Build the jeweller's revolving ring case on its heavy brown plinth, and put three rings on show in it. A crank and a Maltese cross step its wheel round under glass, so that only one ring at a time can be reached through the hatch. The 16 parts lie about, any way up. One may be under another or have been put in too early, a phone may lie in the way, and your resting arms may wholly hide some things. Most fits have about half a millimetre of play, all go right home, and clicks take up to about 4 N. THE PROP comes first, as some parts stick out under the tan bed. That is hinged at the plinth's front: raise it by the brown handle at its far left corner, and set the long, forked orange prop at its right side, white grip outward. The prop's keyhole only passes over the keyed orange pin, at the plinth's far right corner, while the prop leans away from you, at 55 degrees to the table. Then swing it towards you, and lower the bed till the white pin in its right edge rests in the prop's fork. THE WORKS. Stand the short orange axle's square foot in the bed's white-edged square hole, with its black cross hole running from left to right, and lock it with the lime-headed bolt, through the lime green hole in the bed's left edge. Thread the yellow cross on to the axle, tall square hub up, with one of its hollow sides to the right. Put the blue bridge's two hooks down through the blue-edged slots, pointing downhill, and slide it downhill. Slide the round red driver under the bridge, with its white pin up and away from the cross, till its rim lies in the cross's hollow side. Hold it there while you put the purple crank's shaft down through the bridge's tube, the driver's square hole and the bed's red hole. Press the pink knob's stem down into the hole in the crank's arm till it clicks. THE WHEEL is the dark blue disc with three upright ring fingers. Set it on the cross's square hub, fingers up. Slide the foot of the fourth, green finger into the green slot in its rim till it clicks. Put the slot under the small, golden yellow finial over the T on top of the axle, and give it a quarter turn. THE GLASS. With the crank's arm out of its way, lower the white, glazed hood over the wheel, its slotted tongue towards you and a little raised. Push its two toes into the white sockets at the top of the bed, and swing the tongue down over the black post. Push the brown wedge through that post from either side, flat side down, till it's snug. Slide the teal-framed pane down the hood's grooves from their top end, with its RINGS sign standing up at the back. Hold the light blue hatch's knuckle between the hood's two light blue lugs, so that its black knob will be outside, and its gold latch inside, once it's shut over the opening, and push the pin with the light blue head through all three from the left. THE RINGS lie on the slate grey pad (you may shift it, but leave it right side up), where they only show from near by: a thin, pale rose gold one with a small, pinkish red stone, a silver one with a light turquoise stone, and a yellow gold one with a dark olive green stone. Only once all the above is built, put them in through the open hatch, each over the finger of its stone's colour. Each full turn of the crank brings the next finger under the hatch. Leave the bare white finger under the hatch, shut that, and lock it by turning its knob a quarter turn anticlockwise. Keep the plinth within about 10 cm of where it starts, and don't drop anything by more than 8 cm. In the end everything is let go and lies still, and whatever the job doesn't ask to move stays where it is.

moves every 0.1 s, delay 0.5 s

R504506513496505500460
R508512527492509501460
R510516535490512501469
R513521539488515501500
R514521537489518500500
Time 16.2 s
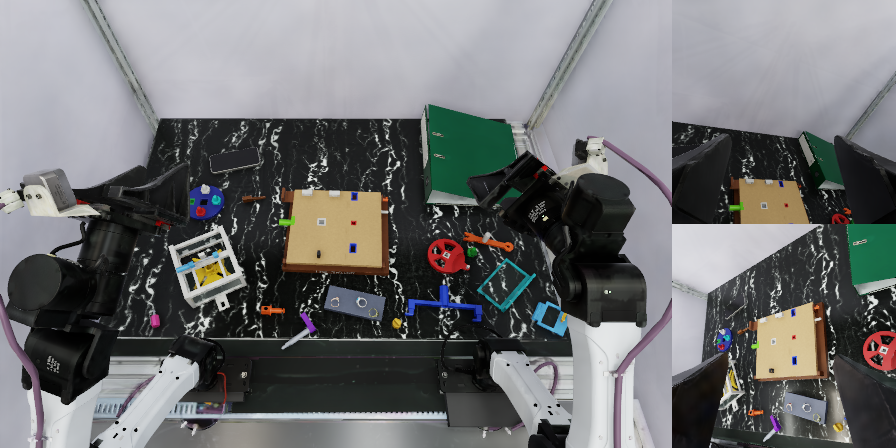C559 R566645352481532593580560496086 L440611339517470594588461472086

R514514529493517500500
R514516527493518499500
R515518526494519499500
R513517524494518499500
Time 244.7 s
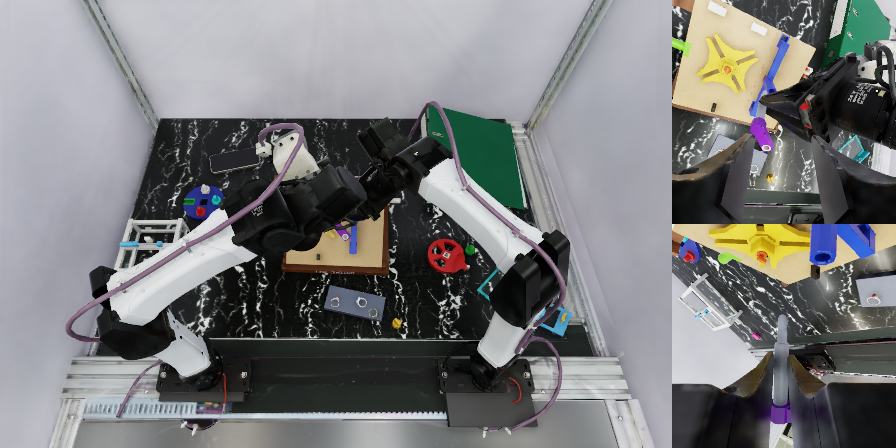C559 R504684365459588524565547440011 L498653355510554583589457517049

R502472510507505508490
R502471510507505508490
R501470511507505508490
R501469511507505508490
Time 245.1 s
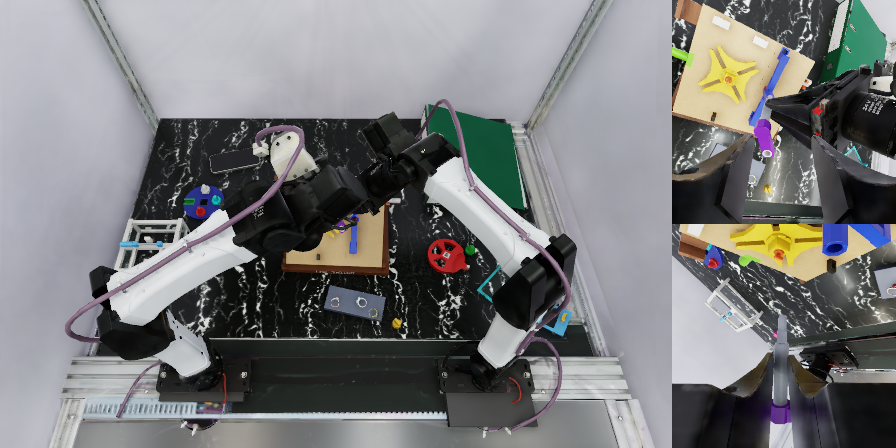C559 R504680367457586527556549434011 L497652357507551586588456519049

R501470510508504507490
R502473509508503507490
R503476508507503506490
R503477508507502505490
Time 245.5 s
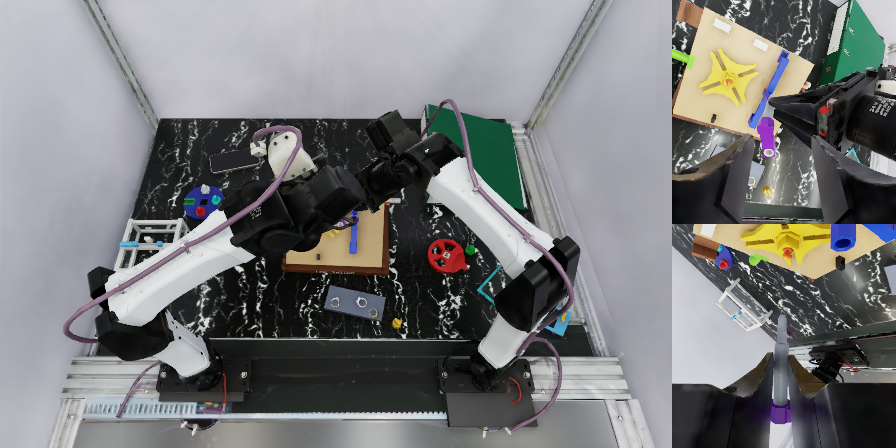C559 R504678367456585529552551432011 L497651357507550586588456519049

R503479508507502505490
R503479507507502505490
R503480507506502504490
R501485504505501503490
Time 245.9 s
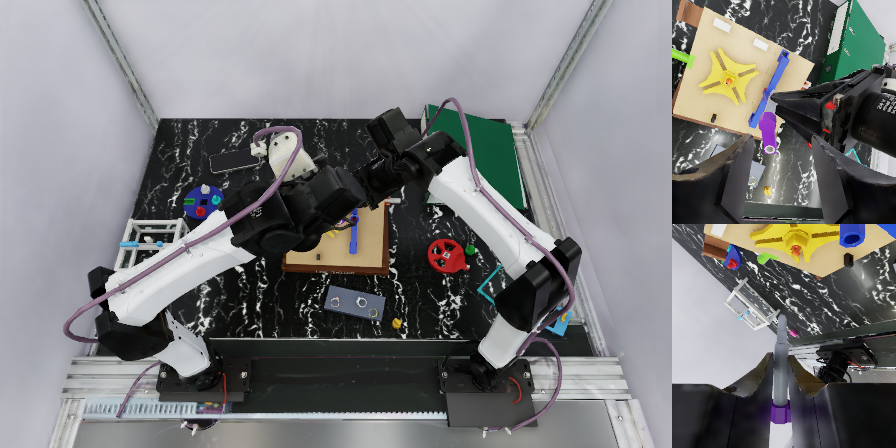C559 R503675368454583531550553431011 L497651357507550586588456519049

R500492503503500502490
hold
R499505501
R500506500
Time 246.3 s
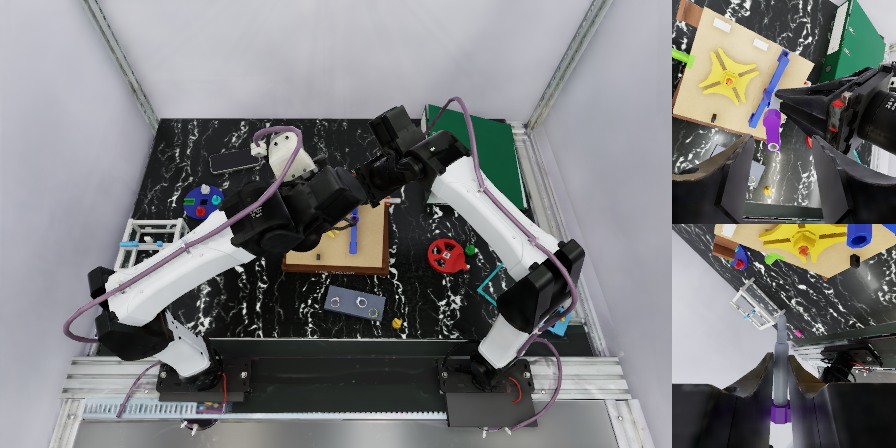C559 R504673369453581534547556432011 L497651357507550586588456519049

R500506499
R500506499
R500506499
R500506499
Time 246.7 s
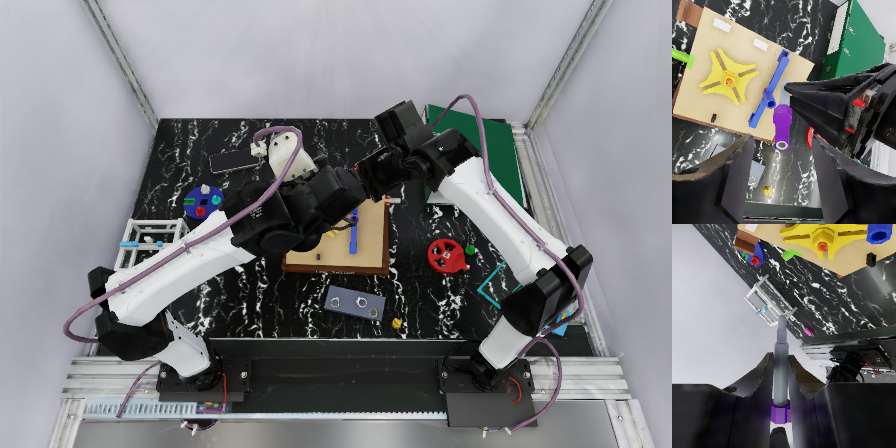C559 R504669370450578538545560434011 L497651357507550586588456519049

R500505499
R500504499
R500502500
hold
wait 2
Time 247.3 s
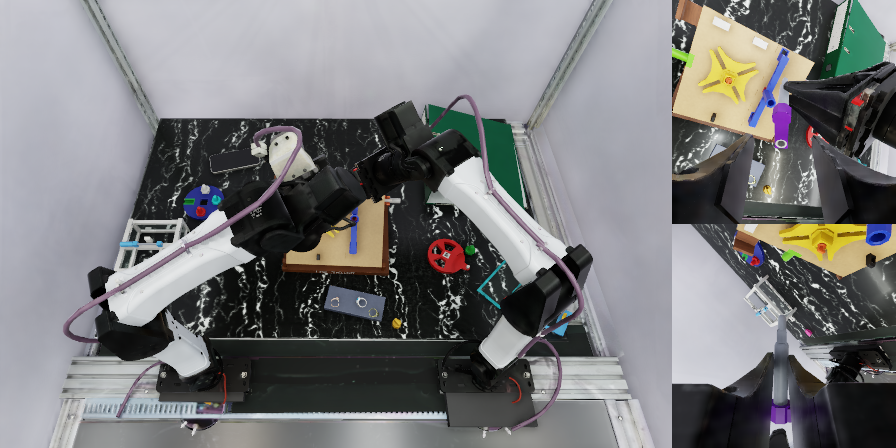C559 R504669370451578538545560434011 L497651357507550586588456519049

L500506506502502499500
L501512510504503499500
L502510511504503498500
L504500513505502496500
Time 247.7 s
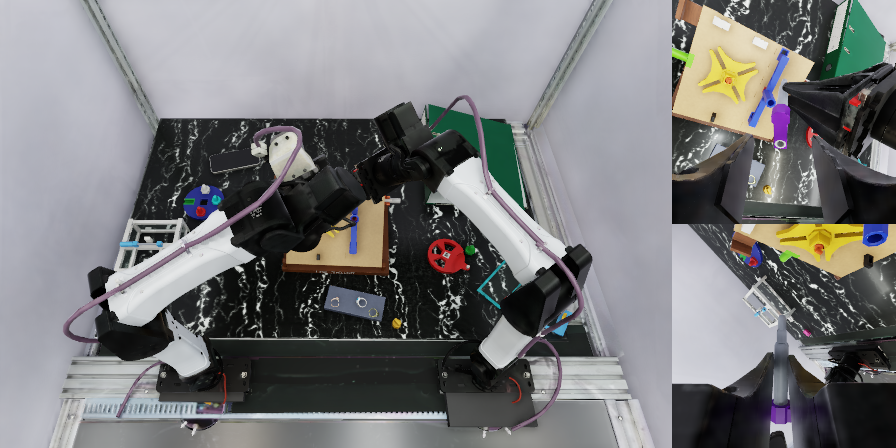C559 R504670370451579537545560434011 L497651357507550586588456519049

L506494515505501495500
L505495512504501496500
L504497511503501497500
L503497511503501497500
L502497510503501497500
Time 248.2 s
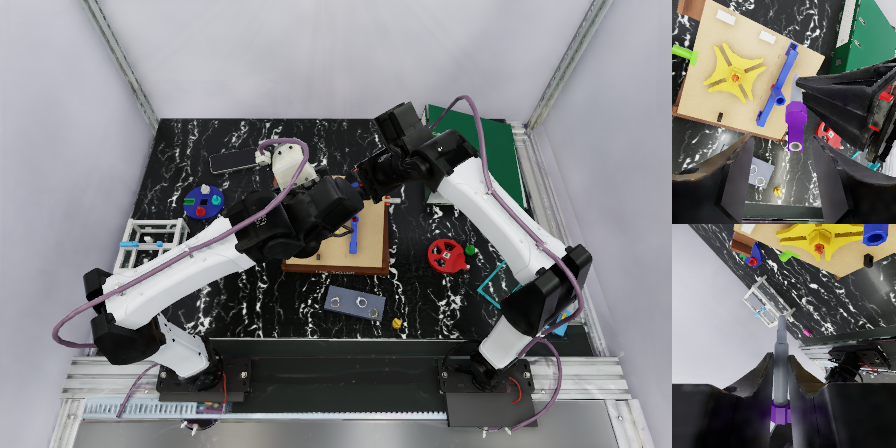C559 R504670370451579537545560434011 L497658357508551586589458517049

L501498510503500498500
L502497510503500498500
L502496509503500498500
L501496509502500498500
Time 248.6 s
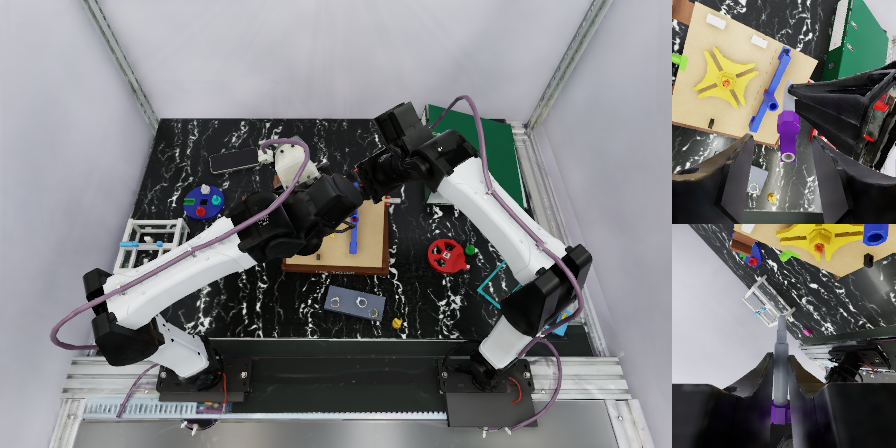C559 R504670370451579537545560434011 L498659359510549587588456515049

L501497509
L500496508
L500496507
L500497505
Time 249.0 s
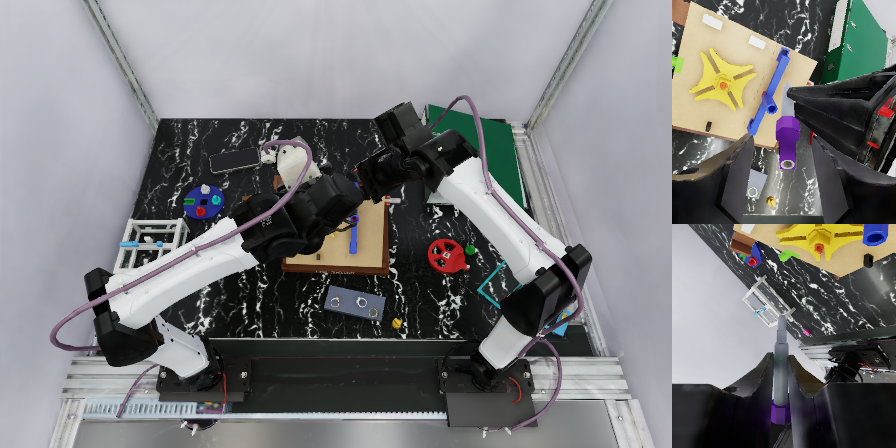C559 R504670370451579537545559434011 L499660361510549587588456515049

L500496505
L500496505
L500495505
L500496503
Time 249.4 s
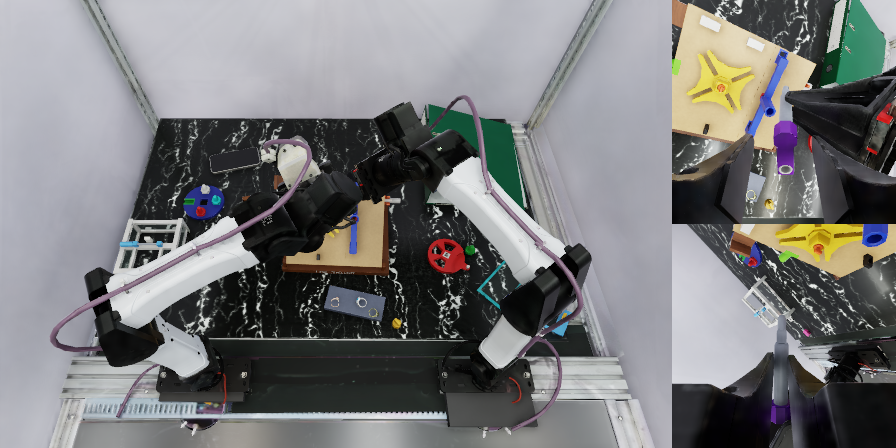C559 R504670370451579537545559433011 L499661362510548587588455515049

L500497501
L500498500
hold
hold
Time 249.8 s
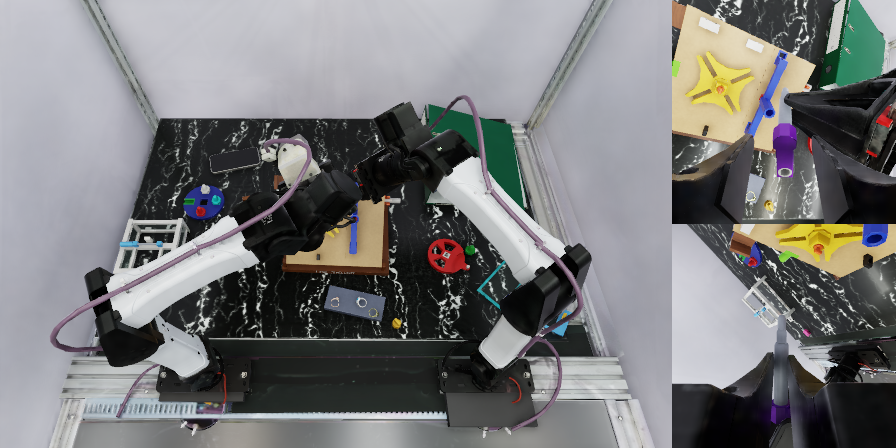C559 R504670370451579537545559433011 L499660363510548587588454514049

L500499500500500500460
L500499500500500500460
L500499499500500500460
L500499500500500499483
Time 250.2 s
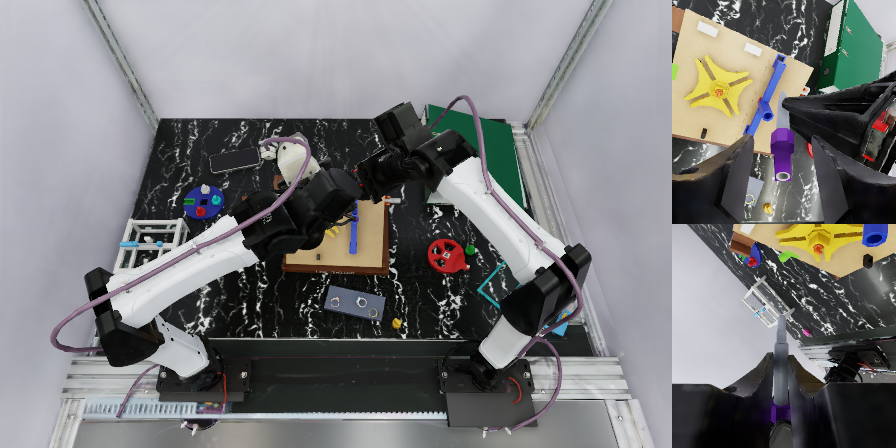C559 R504670370451579537545559434011 L499660363511547588588454514049

L500499500500500499483
L500499500500500499483
hold
hold
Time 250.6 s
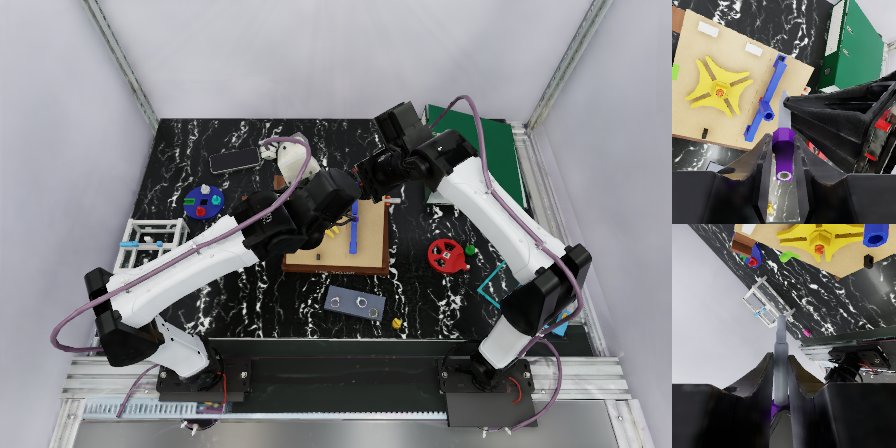C559 R504670370451579537545560434011 L499660363511547587588455514017

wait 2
R499500499499500500514
R499500499499500500514
R499500499499500500513
hold
R500503499
R500502499 L500502500
L500502500
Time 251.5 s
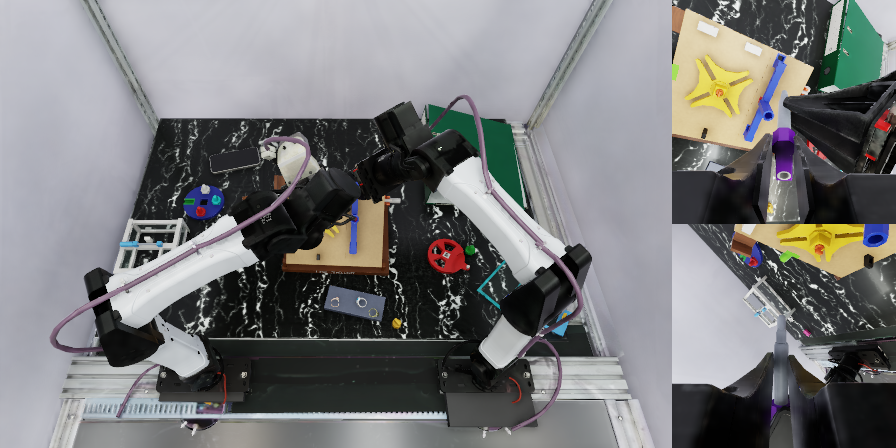C559 R504670370451579537545560434017 L499660363511547587588454514017

R504497499 L500502500
R509493499501500500500 L500502500
R517484498 L500502500
R525477497 L500502500
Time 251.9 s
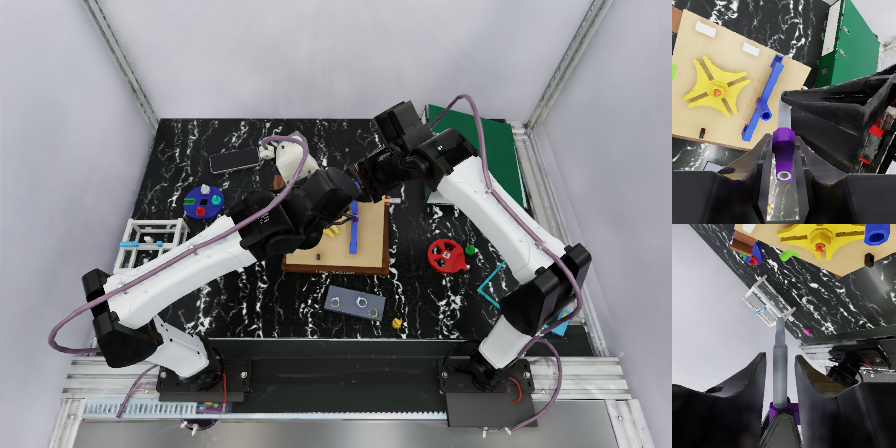C559 R504669370451579537545559434024 L499659363512547588587453513017

R525475496 L500502500
R522477494 L500502500
R514485491
R509489491 L500502500
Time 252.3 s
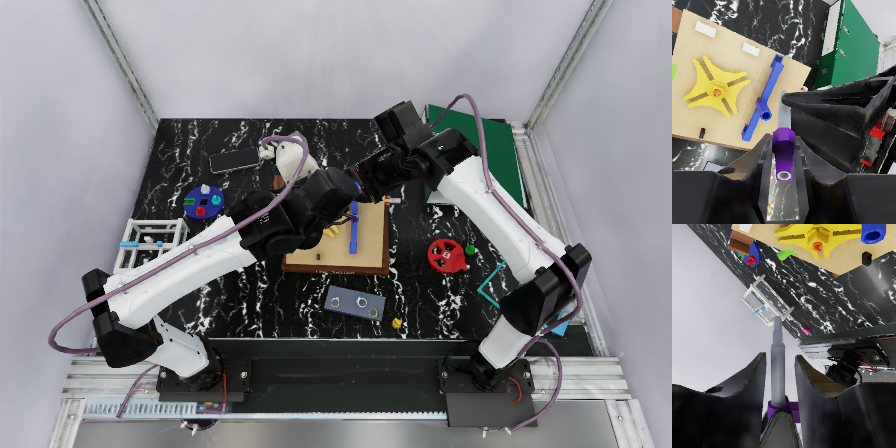C559 R504669370451579536546559433024 L499659363512547588587453513017

R506490492
R506490494
R505489495503499501500
R505490496503499501500
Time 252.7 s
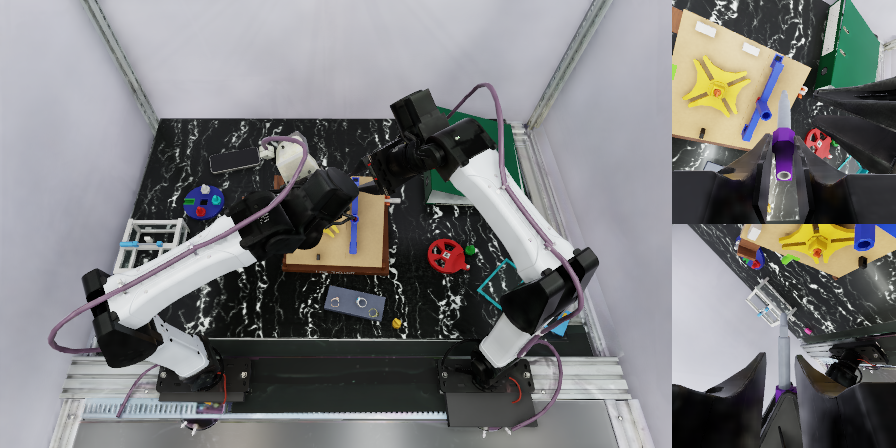C559 R510665371452579537545558432024 L499659363512547588587453513017

R503492498
R501497500
hold
R499503501
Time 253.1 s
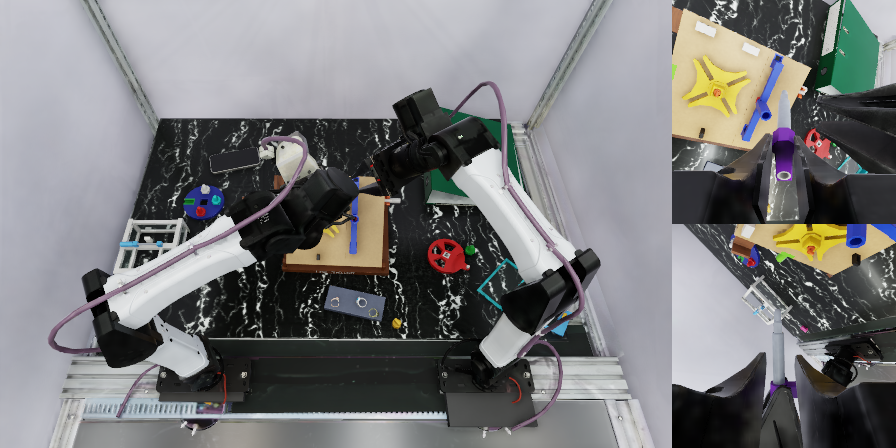C559 R511664370452580535546557432024 L499659363512547588587453513017

R499503501
R499503501
R499503501
R499503501
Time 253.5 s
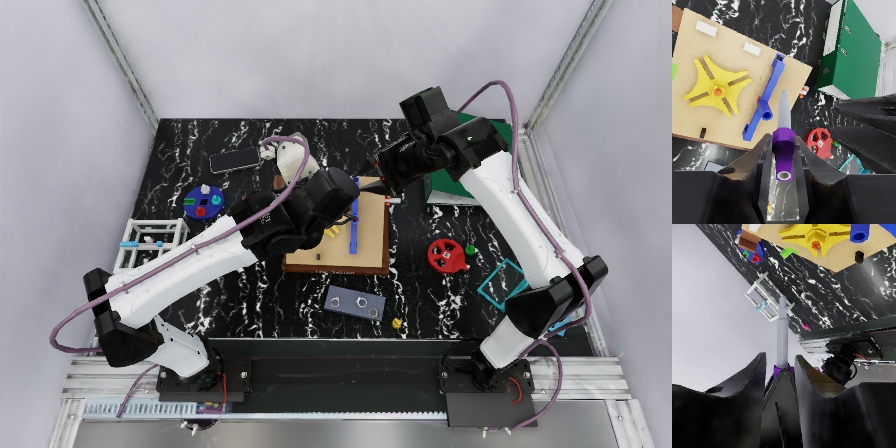C559 R512661369451578537546560434024 L499660363511547587588454514017

R499503501
R500503501
R499503501
R513505507498503499500 L490490503499497499490
R527508512496506497500 L481480505498494497490
R537511516495508496500 L474472506498492496490
R542516514494509495500 L466471507498489494490
R540520511493508495500 L460478505497488494490
R538523509492507495500 L458485503495488494490
R539525507491508496500 L455489500496487493490
R539526506491508496500 L455489497497488491490
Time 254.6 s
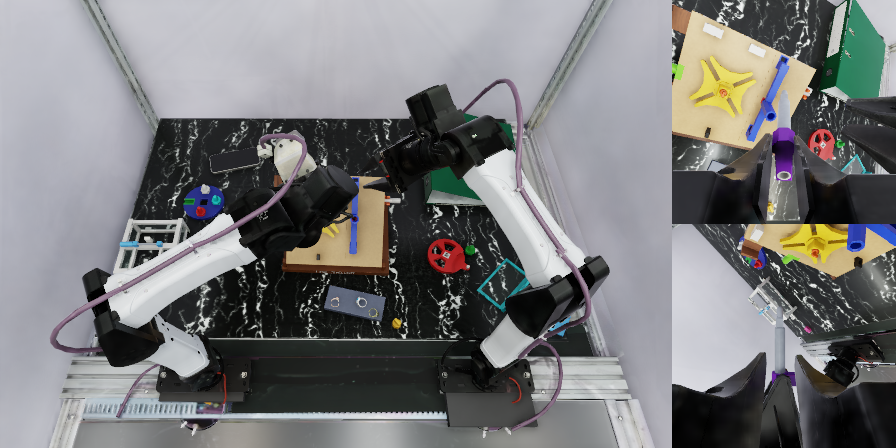C559 R516662372452579539543559432024 L497658364509548587587454516017

R537527504491508496500 L458491494497489490490
R538527502491508496517 L465498493497491491490
R538528501491508496517 L473508493497493493490
R538528500491508496512 L480516493496495495490
